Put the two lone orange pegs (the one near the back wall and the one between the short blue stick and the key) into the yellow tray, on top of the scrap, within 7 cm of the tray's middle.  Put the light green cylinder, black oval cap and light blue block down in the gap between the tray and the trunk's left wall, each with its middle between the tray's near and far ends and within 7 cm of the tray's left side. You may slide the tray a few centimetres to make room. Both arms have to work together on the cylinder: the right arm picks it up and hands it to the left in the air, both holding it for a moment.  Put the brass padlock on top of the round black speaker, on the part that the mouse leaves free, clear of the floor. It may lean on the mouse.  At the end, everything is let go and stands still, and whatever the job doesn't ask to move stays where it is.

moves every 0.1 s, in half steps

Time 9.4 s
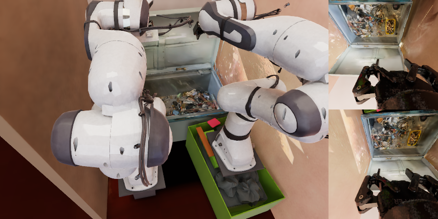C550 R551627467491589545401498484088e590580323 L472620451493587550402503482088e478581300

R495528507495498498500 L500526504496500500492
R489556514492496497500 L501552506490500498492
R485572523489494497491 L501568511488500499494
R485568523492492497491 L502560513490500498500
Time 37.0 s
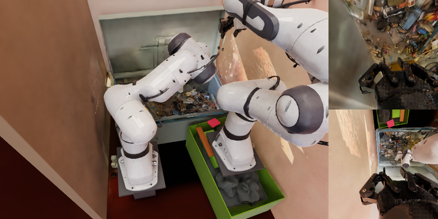C550 R574621460494594533402500482056e592583320 L496762498471596501495499400048e529619415

L533508512
L548510518
L574514521501502502500
L546512510
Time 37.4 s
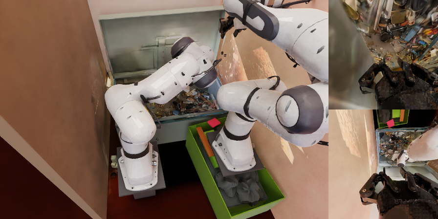C550 R574621460494594533402500482056e592583320 L507764500471596501494499400048e531623414

L535510511
L545510518e498516505
L561512518e500522504
L545514513501502502500
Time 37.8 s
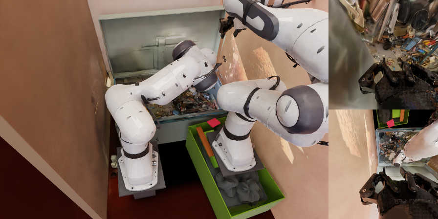C550 R574621460494594533402500482056e592583320 L517766503471596501494499400048e532627413

L526518511
L518522509
L517524507
L513520507
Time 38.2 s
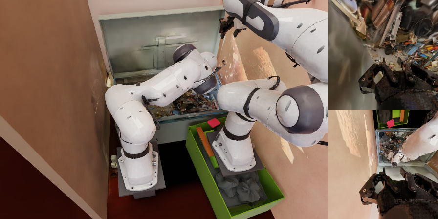C550 R574621460494594533402500482056e592583320 L521769504471596502493500400048e533631414

L511514508
L510512506
L512514505
L511516503
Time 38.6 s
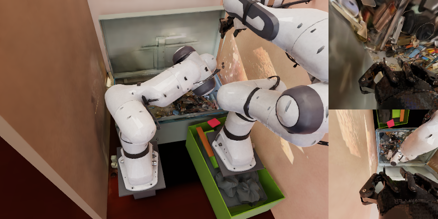C550 R574621460494594533402500482056e592583320 L523772505471596502493500400048e532633414

L509514504
L505508504
L502502504
hold
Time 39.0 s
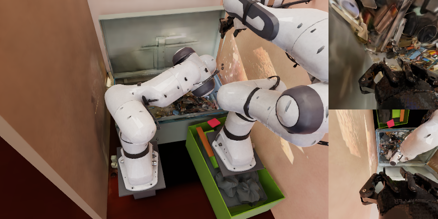C550 R574621460494594533402500482056e592583320 L524773505471596502493500400048e532635415

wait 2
L498516501499508498500
L495530503498514496500
L493528504500510496500
L494522505
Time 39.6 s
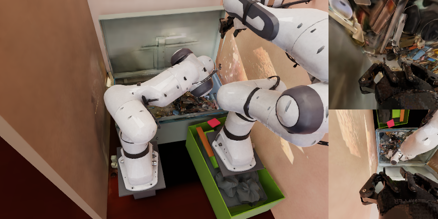C550 R574621460494594533402500482056e592583320 L522777506472596503487499401048e531637416

L499516503
L498520501
L496518502
L497514504
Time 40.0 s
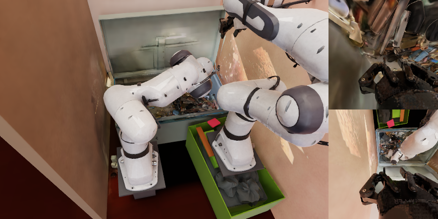C550 R574621460494594533402500482056e592583320 L522780506472596503487499401048e530639417

L499514503
L498516501
L499512503
L498510501
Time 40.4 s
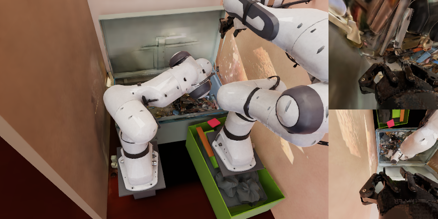C550 R574621460494594533402500482056e592583320 L521782506472596503487499401048e529641417

L498508501502500499460
L498510501502500499460
L498510501502500499460e491502509
L497510499500500500464e491500509
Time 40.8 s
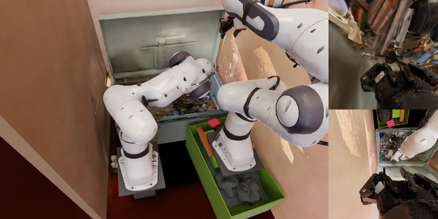C550 R574621460494594533402500482056e592583320 L521782506472596503487499401036e529641418

L497508499500500500464
L498508496500500500464
L498510496
L498508496
L498508496
L498508496
L498508496
L498508496
L500486496
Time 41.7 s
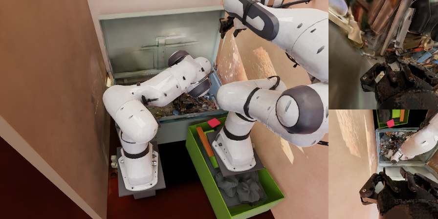C550 R574621460494594533402500482056e592583320 L521782506473596503487499401036e528639418

L503464496
L483444489
L460438480500498500490
L439458468
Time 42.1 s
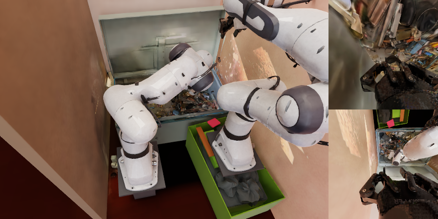C550 R574621460494594533402500482056e592583320 L516772504472596502488499401036e529630417

L439472468500498500490
L442480469500496500490
L466486481
L464482482
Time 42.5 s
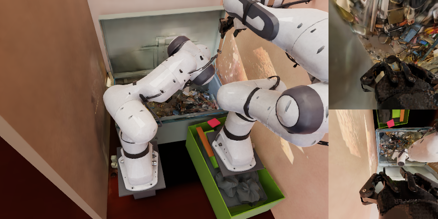C550 R574621460494594533402500482056e592583320 L506767499472596502490499401036e528622417

L454482476502498499490
L434476468
L461484482
L467484483500498500490
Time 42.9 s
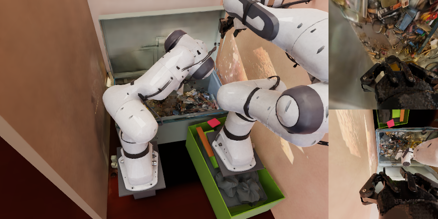C550 R574621460494594533402500482056e592583320 L496763494472596502491499400036e526615417

L455482478
L433474469501496502490
L459482481
L464488482e478474509
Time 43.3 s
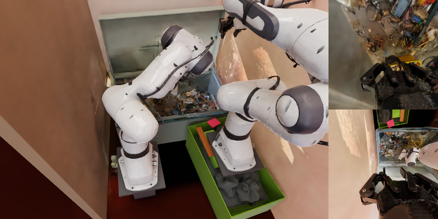C550 R574621460494594533402500482056e592583320 L486760490471596501494499400036e523611418

L454488476500498500490e474474511
L432482467
L458486483
L467494483502498499490
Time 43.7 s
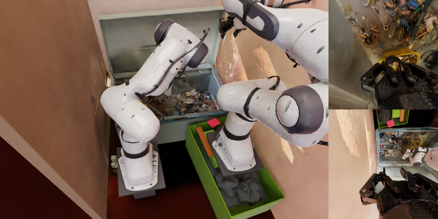C550 R574621460494594533402500482056e592583320 L475757486472596500495499400036e518605420

L454496476
L432492467
L457492482501498497490
L463496485
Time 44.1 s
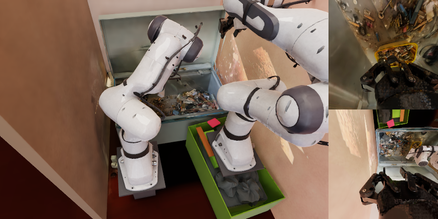C550 R574621460494594533402500482056e592583320 L465756481472596500497499400036e511602423

L454500476501498502490
L432502467
L457500482
L464500487501498497490
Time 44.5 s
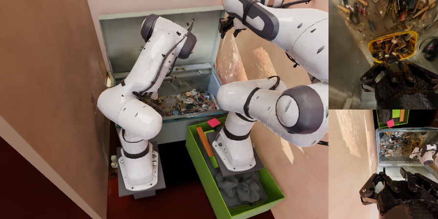C550 R574621460494594533402500482056e592583320 L454756476471596500498499400036e506601426

L453502479
L431504470500496500490
L455502482
L464512491
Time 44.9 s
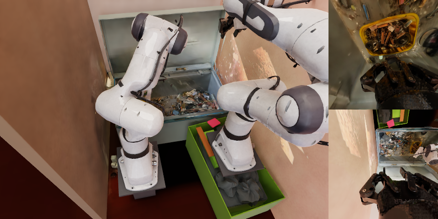C550 R574621460494594533402500482056e592583320 L443757472471596499501499400036e496601430

L459524490
L434532484
L446548491
L470560499
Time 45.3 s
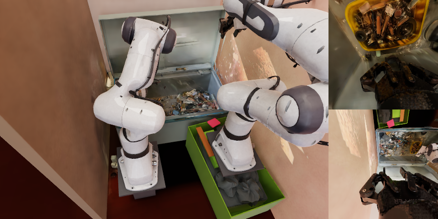C550 R574621460494594533402500482056e592583320 L433764469472596499501499400036e487606435

L488548499
L492540502
L496534502
L496544500
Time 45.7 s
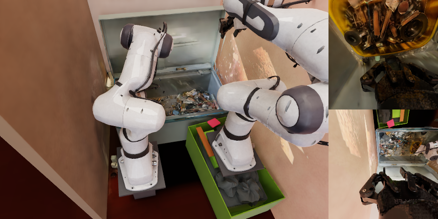C550 R574621460494594533402500482056e592583320 L432773469472596499500499400036e484614438

L493530499
L497518504
L501516502
L500524500
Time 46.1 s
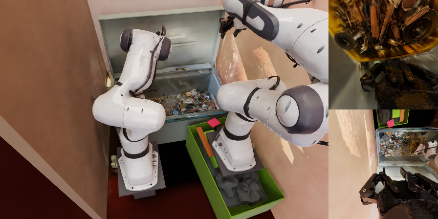C550 R574621460494594533402500482056e592583320 L431778469471596499500499400036e482618440

L497520499
L498514501
L498514501
L498516501
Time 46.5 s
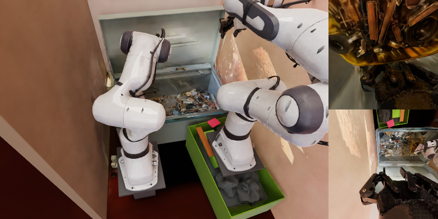C550 R574621460494594533402500482056e592583320 L431781469471596499500499400036e482621440

L498514501
L498510501
L498506501501500502514
L498504501501500502511
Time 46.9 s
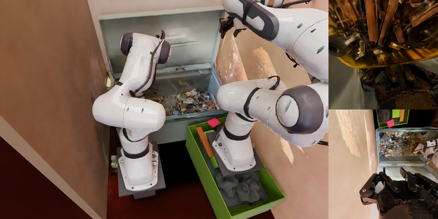C550 R574621460494594533402500482056e592583320 L431782469471596499500499400036e482623441

L500502500501500502511
L499502498500500500505
hold
hold
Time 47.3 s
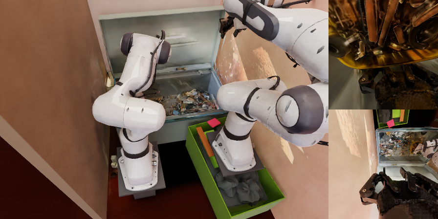C550 R574621460494594533402500482056e592583320 L431782469471596499500499400047e482623441

hold
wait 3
L500472500
L503444501
L515406503
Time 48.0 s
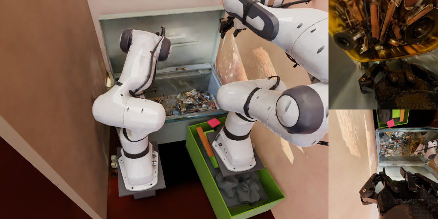C550 R574621460494594533402500482056e592583320 L432775470471596500500500400047e483617439

L528392502
L558406504497504499507
L579426505496508497507
L581466508495510496506
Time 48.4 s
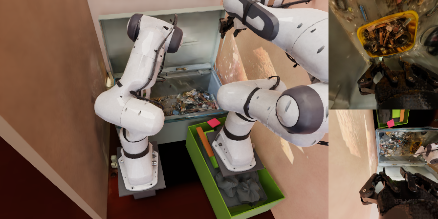C550 R574621460494594533402500482056e592583320 L445758471473596500495498400054e494601431

L569490508495512494500
L561504509496512493500
L542502508497508495500
L547500505497508495500
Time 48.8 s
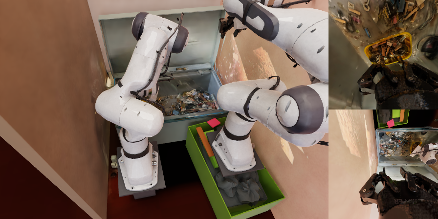C550 R574621460494594533402500482056e592583320 L457758473477597499487496401054e498598428

L559502506496512493500
L575502511495514491500
L548500507497508495500
L544500507497508495500
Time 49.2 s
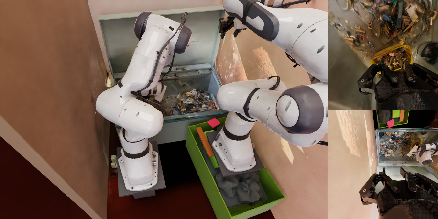C550 R574621460494594533402500482056e592583320 L469758475482598499478495403054e501598426

L556504508496512493500
L576504513495514491500
L548502507495508496500
L543504505496508497506
